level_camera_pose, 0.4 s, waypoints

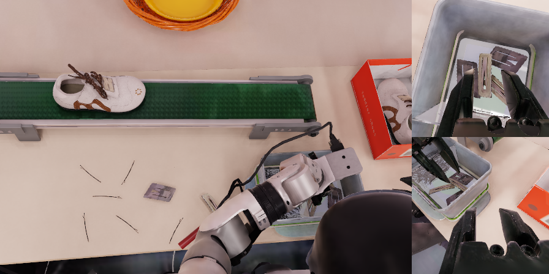R 469 748 251, -61 58 54, 68 2 74, 26. L 338 804 270, 58 80 18, 30 -1 -95, 27. Camera 852, 11 91 40, 99 -12 0
R617687313439558554568502574026 L584701318558580518530499405027

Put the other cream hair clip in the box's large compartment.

L570690316556583503495508400028
